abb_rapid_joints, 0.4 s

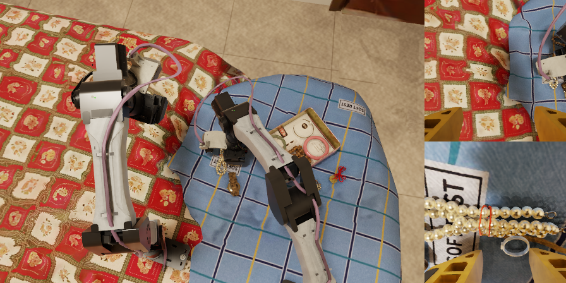R joints 45 141 117 -66 1 -60, 338 99 22, 1 -2 -100, 97 25 0, 38. L joints 24 80 103 -86 12 22, 271 311 322, 48 -2 -88, -2 -100 1, 58. Camera -68 33 1070, 37 13 -92, 32 -95 0
T_ROB_R: MoveAbsJ [44.7,141.1,116.6,-66.0,1.4,-59.9], vmax, fine, tool0;
T_ROB_R: g_MoveTo 38.4;
T_ROB_L: MoveAbsJ [23.7,80.1,102.7,-86.4,11.9,21.7], vmax, fine, tool0;
T_ROB_L: g_MoveTo 58.3;

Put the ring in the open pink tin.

T_ROB_R: MoveAbsJ [44.8,141.6,114.2,-61.8,1.2,-59.9], vmax, fine, tool0;
T_ROB_R: g_MoveTo 38.8;
T_ROB_L: g_MoveTo 57.6;
